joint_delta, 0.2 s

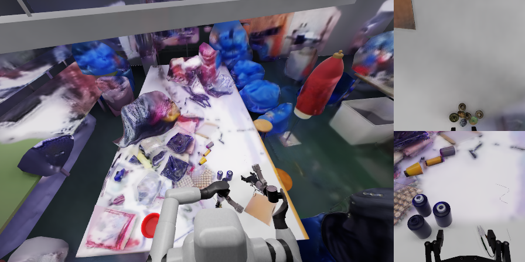R joints -11 32 18 -116 22 52 23, 470 -327 208, 80 22 -56, 27 -96 1, 71. L joints -74 -7 108 -70 -6 38 -64, 340 -107 46, 0 0 -100, -77 63 0, 26. Camera -42 59 1247, 70 -4 -72, -8 -100 -3

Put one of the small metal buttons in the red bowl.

L507488502507501507503499
